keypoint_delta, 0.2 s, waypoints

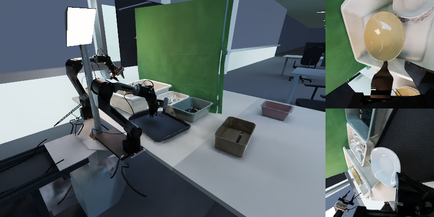R -50 431 940, 6 74 67, -14 67 -73, 3. L -369 336 1396, 40 83 38, -61 55 -57, 47. Camera 572, 0 40 91, 100 -1 0

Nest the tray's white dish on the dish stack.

R481483532502504495504498501 L490487504492505489501505495
